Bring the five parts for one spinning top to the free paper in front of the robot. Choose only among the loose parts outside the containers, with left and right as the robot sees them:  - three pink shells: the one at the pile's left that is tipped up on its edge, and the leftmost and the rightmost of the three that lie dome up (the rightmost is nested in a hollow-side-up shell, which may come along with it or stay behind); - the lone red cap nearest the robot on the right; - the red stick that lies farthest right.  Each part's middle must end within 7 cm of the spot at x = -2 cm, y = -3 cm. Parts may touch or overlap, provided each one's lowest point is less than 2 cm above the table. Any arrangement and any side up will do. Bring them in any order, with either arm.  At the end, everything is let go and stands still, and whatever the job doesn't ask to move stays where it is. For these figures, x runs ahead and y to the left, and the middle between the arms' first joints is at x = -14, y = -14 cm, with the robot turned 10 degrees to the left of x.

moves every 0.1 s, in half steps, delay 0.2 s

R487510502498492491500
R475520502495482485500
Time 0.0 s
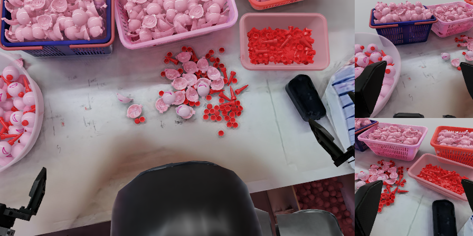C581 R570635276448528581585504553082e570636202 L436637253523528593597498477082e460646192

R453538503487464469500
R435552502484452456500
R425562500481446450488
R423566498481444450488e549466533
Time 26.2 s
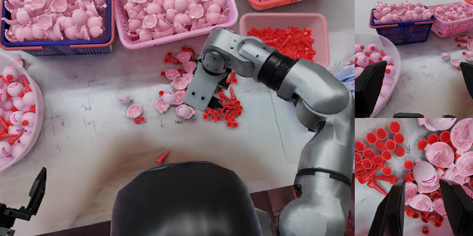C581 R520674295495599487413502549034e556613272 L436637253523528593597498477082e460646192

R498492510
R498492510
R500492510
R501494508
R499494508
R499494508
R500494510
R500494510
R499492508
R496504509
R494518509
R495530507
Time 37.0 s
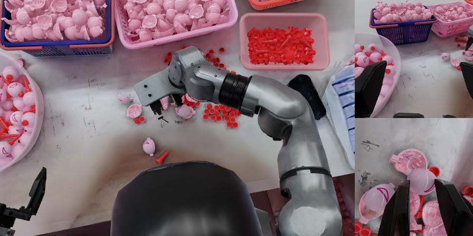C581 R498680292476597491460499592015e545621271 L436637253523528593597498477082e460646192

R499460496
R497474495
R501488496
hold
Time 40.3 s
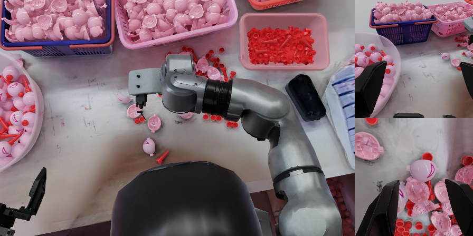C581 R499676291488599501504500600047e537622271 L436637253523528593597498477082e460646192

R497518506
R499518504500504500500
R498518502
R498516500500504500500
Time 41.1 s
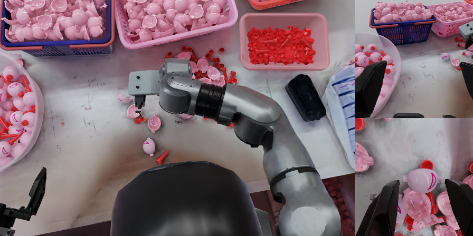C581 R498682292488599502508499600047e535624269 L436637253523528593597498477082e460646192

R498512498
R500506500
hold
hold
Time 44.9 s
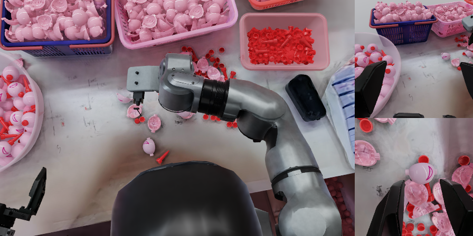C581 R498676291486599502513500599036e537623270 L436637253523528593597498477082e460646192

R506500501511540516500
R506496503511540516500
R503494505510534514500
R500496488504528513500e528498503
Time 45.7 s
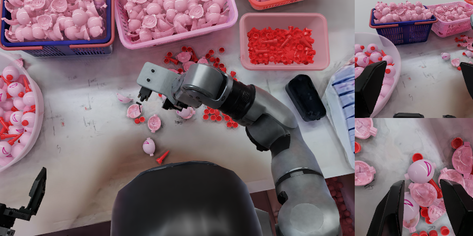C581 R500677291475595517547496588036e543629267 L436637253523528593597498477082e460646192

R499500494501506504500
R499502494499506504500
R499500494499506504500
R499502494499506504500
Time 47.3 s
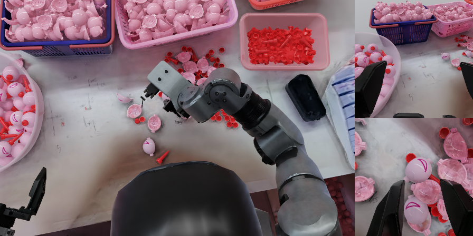C581 R501677291471591529569499572036e548636261 L436637253523528593597498477082e460646192

R497502493
R499502494
R499502494
R499502494
R499502494
R499502494
R499502494
R499502496
hold
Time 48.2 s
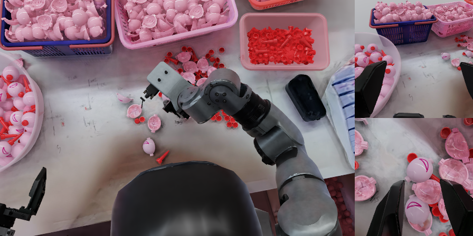C581 R501677290471591529568499573036e548636261 L436637253523528593597498477082e460646192

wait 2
R496508501
R493516505
R494522511
R496520513
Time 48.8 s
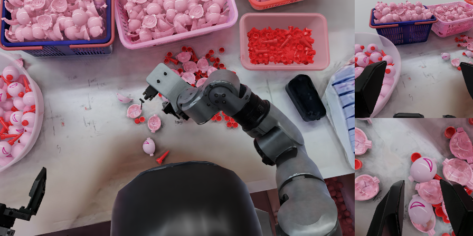C581 R500678290470591528568500573036e548636261 L436637253523528593597498477082e460646192

R498518512e504486511
R498516510e504486511
R497514508
R493514503
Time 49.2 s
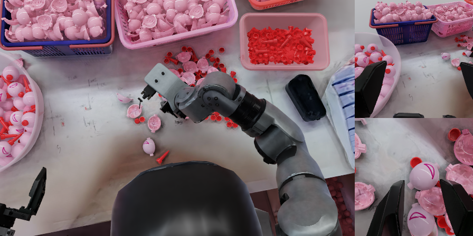C581 R499681292471591529568498573036e548635262 L436637253523528593597498477082e460646192

R497512508
R498510510
R499506508
R503504505
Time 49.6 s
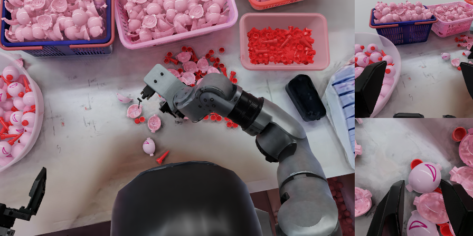C581 R498683292469591528568500573036e548634263 L436637253523528593597498477082e460646192

R506504503
R506504501
R506504501
R506504501
R506504501
R506504501
R506504501
R506504501
R504504501
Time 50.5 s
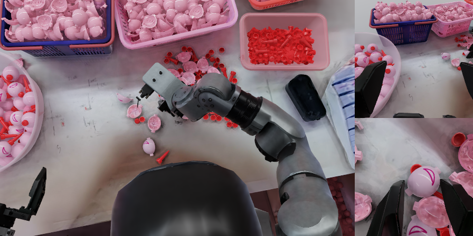C581 R497683292469591529568500573036e548634263 L436637253523528593597498477082e460646192

R504504501
R504504501
R504504499500500498488
R504504499500500498488
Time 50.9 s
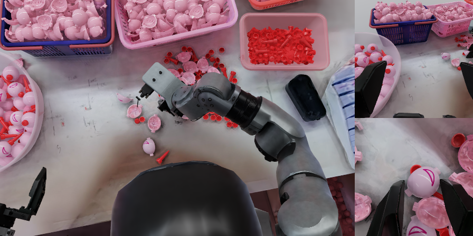C581 R497683292469591529568500573036e547634263 L436637253523528593597498477082e460646192

R506504499500500498491
R504504499500500498491
R504504499500500498491
R504498499
R504492499
R504476499
R500462498
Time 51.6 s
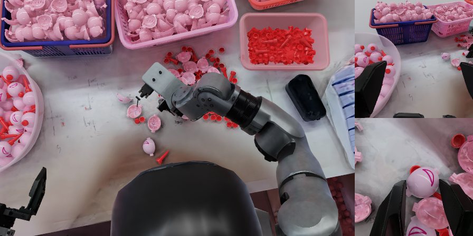C581 R498683292470591529568499573032e547633263 L436637253523528593597498477082e460646192

R494452499
R492450501
R490464500
R488476500e502486511
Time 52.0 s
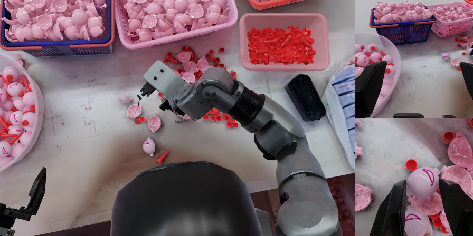C581 R499678292473592529568498573032e547633264 L436637253523528593597498477082e460646192

R489486502e504488509
R490490500
R490492498
R492492501
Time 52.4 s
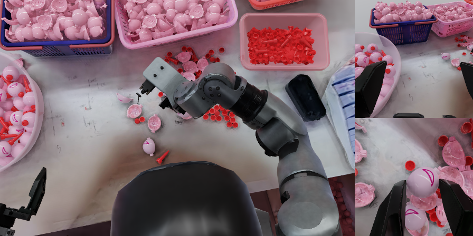C581 R499676292472592529568498573032e548631265 L436637253523528593597498477082e460646192

R492490501
R491490502
R491490502
R491492502
R493492503
R493492503
R493492503
R493492503
R489488494502490502490
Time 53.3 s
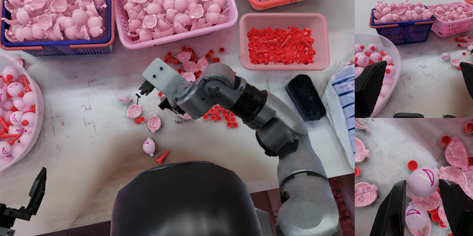C581 R499676292472592528568498573032e548631265 L436637253523528593597498477082e460646192

R487484483502478502490
R480478466502456502490
R476478453502442502490
R474480444502434502490e511456526
R476486441502432502490e509452526
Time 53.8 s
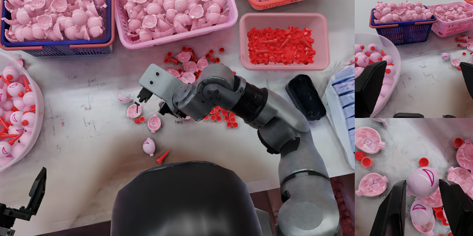C581 R496674287466592521551499586032e548628267 L436637253523528593597498477082e460646192

R475490438500432502490
R472494430498430502490
R473496434500430502490
R475498436500430502490
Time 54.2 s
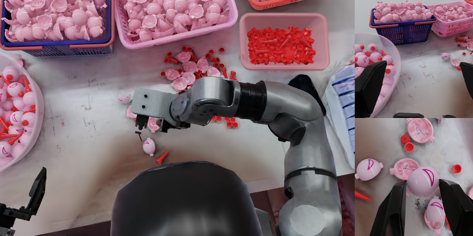C581 R492672276461592505512500599032e549621271 L436637253523528593597498477082e460646192

R475500438499430504490
R477502437499428504490
R475506434499428504490
R475508436499428504490
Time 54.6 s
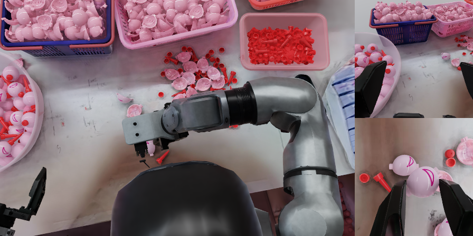C581 R489673266462592488471501596032e545616273 L436637253523528593597498477082e460646192

R475514438499428504490
R478518445501430504490
R482522456502440502490
R486522467502450502490
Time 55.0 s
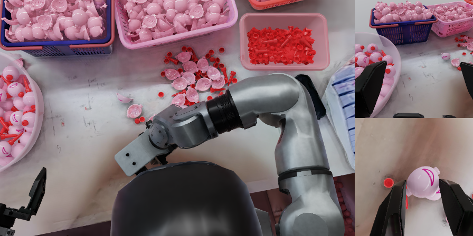C581 R485676254471591472433501574032e538614273 L436637253523528593597498477082e460646192

R488526479500466502490e479520490
R488528486499480504490e488526490
R491522494501492504490
R492514499
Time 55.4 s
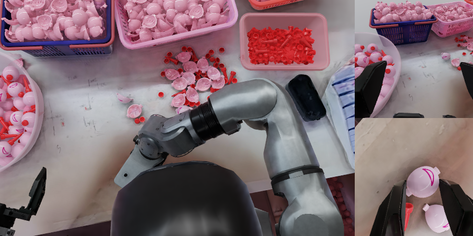C581 R484681248478591466418502557032e533615272 L436637253523528593597498477082e460646192

R494506501
R494502501
R494498499500500502514
R494494499500500502507
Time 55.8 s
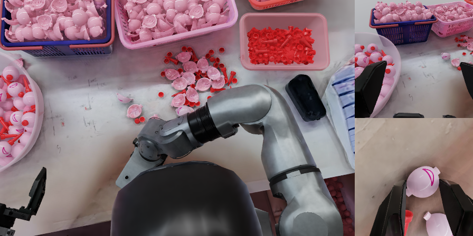C581 R484683248479592466417501555032e533618271 L436637253523528593597498477082e460646192

R494494499
R494494501
R494494501
R494494499
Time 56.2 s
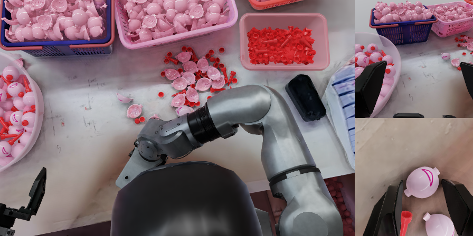C581 R484683248479592466417501555039e533617271 L436637253523528593597498477082e460646192

R494494499
R494494501
R494494501
R494494499
R494494499
R494494499
R494494501
R494494499
R494494499
R499478508500498502500
R503464515502496502500
R510440543511484498500
R518426566518474493500
R518440591522468492500
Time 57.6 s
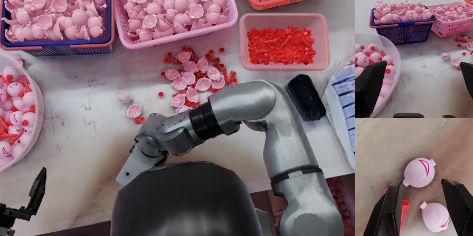C581 R485679253481593469415500553039e534613273 L436637253523528593597498477082e460646192

R518466601520466491500
R515496596520472491500
R513508584518478493500
R508510556513486496500
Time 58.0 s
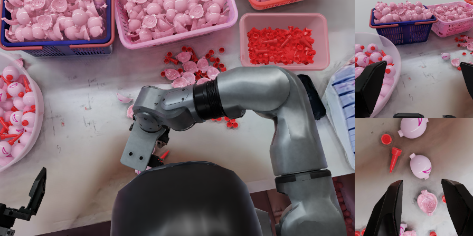C581 R489672268492597478407500536039e534605274 L436637253523528593597498477082e460646192

R505508542509490498500
R504506521504494499500
R500502512
R499498506
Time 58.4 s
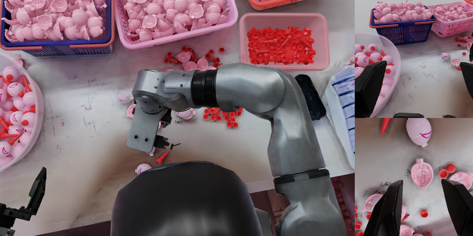C581 R490674276496599483404501530039e533606274 L436637253523528593597498477082e460646192

R499498506
R499498504
R499498504
R499496504
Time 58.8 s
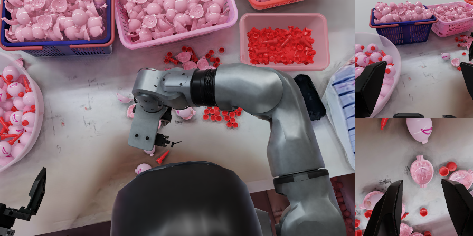C581 R490674276496599483404501529039e533606274 L436637253523528593597498477082e460646192

R499496504
R499498504
R497498504
R497498504
R497498504
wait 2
R498502500502508500500
R500506500502516500500
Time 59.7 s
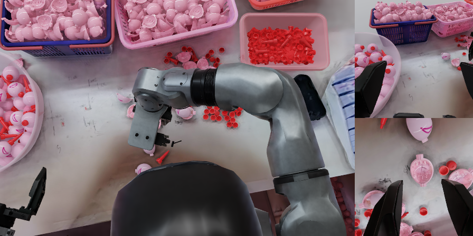C581 R490674276496599484404501529039e533606274 L436637253523528593597498477082e460646192

R500510498502526498500
R499514496500530500500
R498514498502532500500
R497514495502532500500
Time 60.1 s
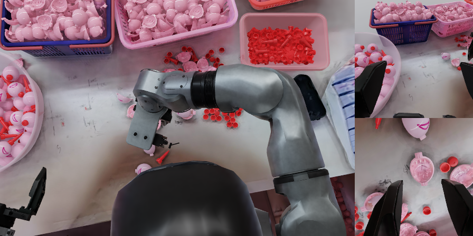C581 R490675277495599486409501541039e533607274 L436637253523528593597498477082e460646192

R497514495502532498500
R497514495500532498500
R496518497500530500500
R496520497502530500500
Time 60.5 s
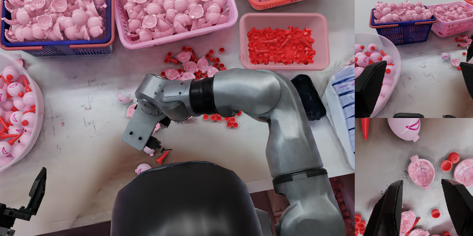C581 R490678277494599489418501557039e533609274 L436637253523528593597498477082e460646192

R496522497502520500500
R498520498502510500500
R498514498500502500495
R500508502500502500495
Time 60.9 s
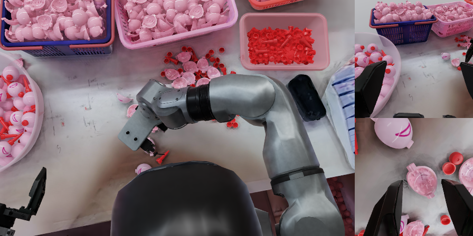C581 R490682276492599490425500566039e532612273 L436637253523528593597498477082e460646192

R500502500500500500484
R502500500500500500486
R500498498500500500485
R502498500500500500486
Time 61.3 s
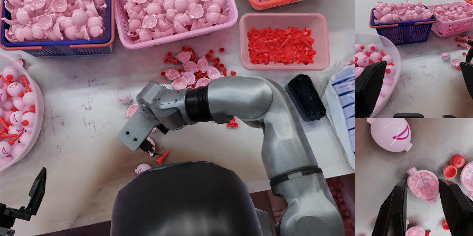C581 R489683276492599491426500567030e531612273 L436637253523528593597498477082e460646192

R502482500500500500486
R500466500
R498456498
R497454493
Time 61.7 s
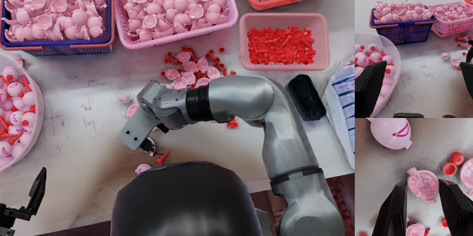C581 R490680277492599492426500567030e532611273 L436637253523528593597498477082e460646192

R499470496
R497486495e506500501
R498496498e504508501
R498496502
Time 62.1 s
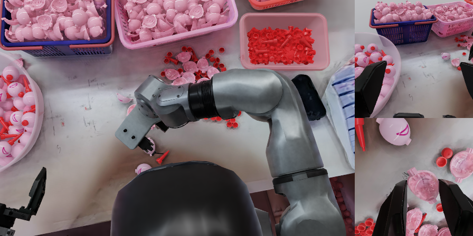C581 R490675276492599490426501567030e533608274 L436637253523528593597498477082e460646192

R498496502
hold
hold
R505500515
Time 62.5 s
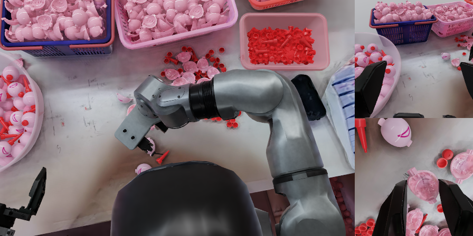C581 R490675276492599491426500567030e533608274 L436637253523528593597498477082e460646192

R510500532
R517514550
R523528561
R520534548
R513532531
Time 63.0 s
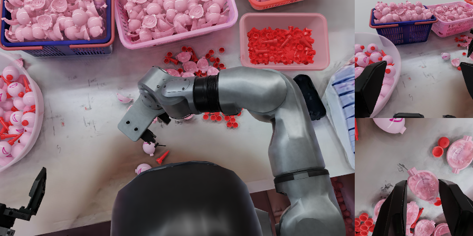C581 R492677282491599490426500567030e534610274 L436637253523528593597498477082e460646192

R504524513
R502518509
R503510505502500498508
R504506503
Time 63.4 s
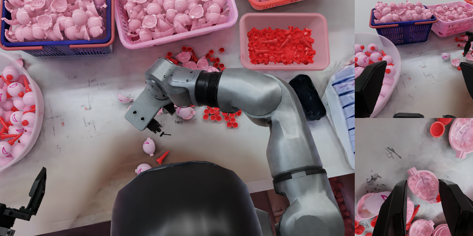C581 R493682286492599490426501567030e534613273 L436637253523528593597498477082e460646192

R502502500500500500514
R502500500500500500507
hold
hold
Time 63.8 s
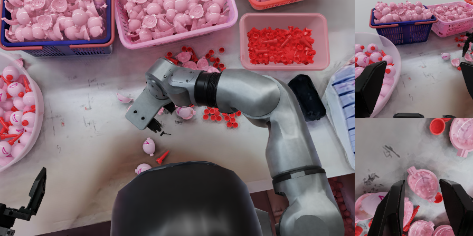C581 R493682286492599490426501567040e534613273 L436637253523528593597498477082e460646192

hold
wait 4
R504482501 L508504510497508508500
R506464501 L517508519491516515500
R521440494 L532518538484534530500
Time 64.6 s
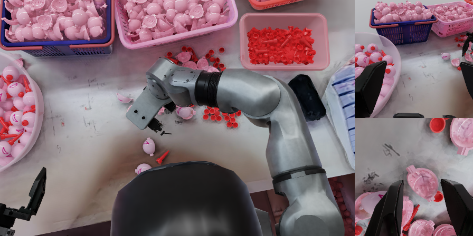C581 R494682287492599491426500567038e536611274 L436637253524529593597498476082e458645193

R533426484 L544524551479546539500e442464495
R556430474 L550530558476552544500e426454503
R559444454496494501500 L554534559474552542500
R571460444496494501500 L554534559477550538487
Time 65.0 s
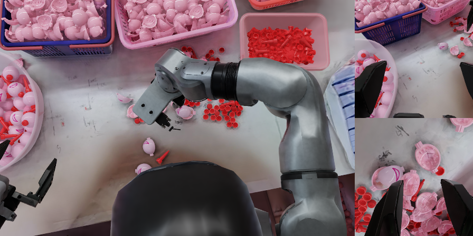C581 R501670287492599493427499569038e544604275 L442641261536547581587515452082e450641194

R578468439498494502500 L548536558474550542487
R580480443e586484473 L543538553474546540483
R569490446498494502500e575494469 L538538548475542538490
R547494464 L536538539478536533488e458444574
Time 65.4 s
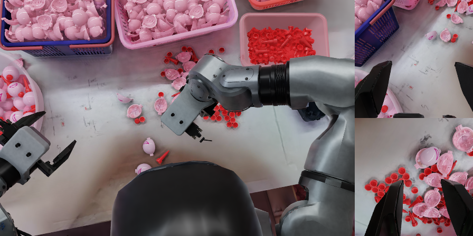C581 R517664279492599491428501569038e558597272 L451645271545568559560526424065e437632203

R531494475 L530536534478534531492e468444573
R513498484 L527532531481530527490
R506502491 L527530529483530525493
R501502494 L524532527483528525490
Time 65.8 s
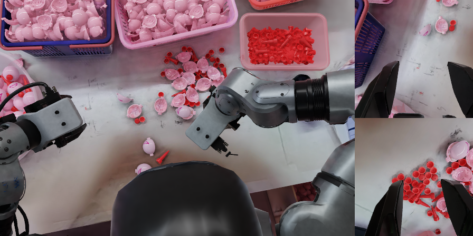C581 R524663274492599491427500568038e567596269 L458650279540582541535527410050e431623217

R501502496 L520536524481528527493
R500502498 L520536526480530531489
L521538528480532533492
L523546531479536539495
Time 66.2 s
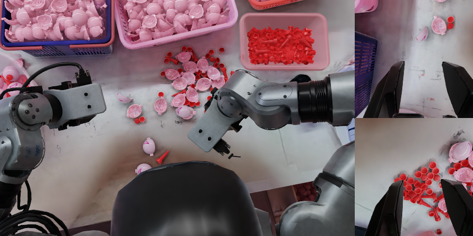C581 R524663274492599491426500567038e567596268 L464654284535590525514522403038e432620231

L524548535478540543500
L521548528480540541500e548482580
L512542525483534538500e545476565
L503534515486524530500
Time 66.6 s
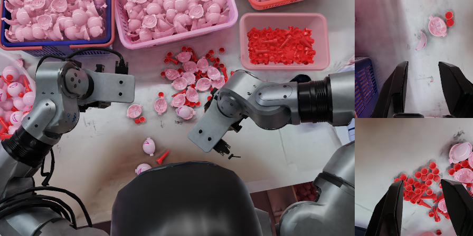C581 R524663274491599491426500567038e567596268 L470662289518598506485509402033e439620245

L508528510490520521500
L498508510498510512500
L497494514503504505500
L499486514506500501500
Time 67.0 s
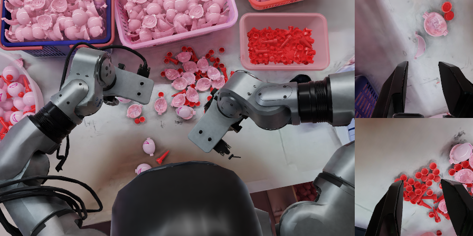C581 R524663274491599490426500567038e568596268 L471669289504600495471497404033e444619252

L501484516506500501500
L501484516506500501500
L501484516506500499500
L503484517508500499500
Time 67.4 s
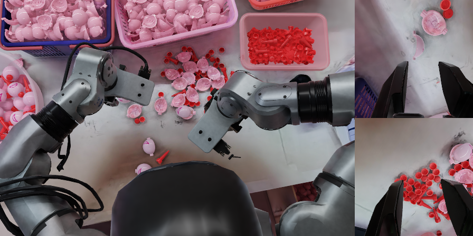C581 R524663274491599490426500567038e568596268 L471669289503600495471496404033e444619252

L503484515508500499500
L503484515506500499500
L501484514506500499500
L501484516506500499500
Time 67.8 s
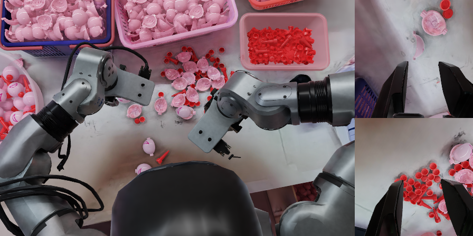C581 R524663274491599490426500567038e568596268 L471669289503600495471496404033e444619252

L501484516506500499500
L501484516506498499500
L503484517506498499500
L503484515506498499500
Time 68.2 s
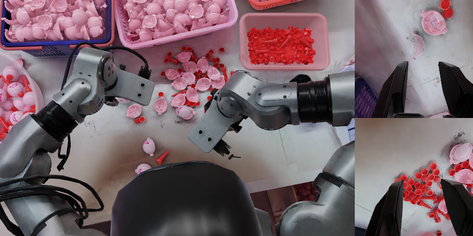C581 R524663274491599490426500567038e568596268 L471669289503600495471496404033e445619252

L507494516508500499500
L512506514508500499500
L512508514506500499500
L508510514506500499500
L503514515506498501500e504490509
